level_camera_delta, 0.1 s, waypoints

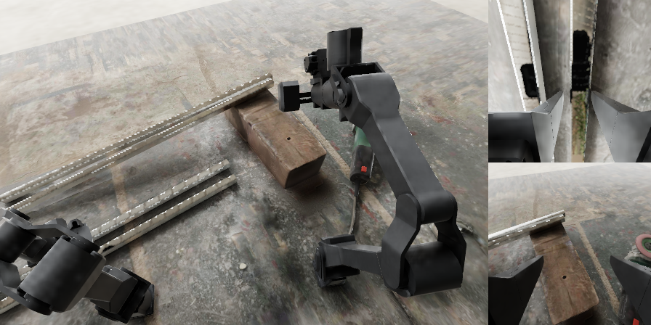R 162 428 498, -10 64 76, 99 -1 14, 86. L -421 691 164, -1 100 0, 55 1 -84, 34. Camera 709, 0 82 57, 100 -1 0

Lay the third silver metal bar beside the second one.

R500500500 L501499499499500499501
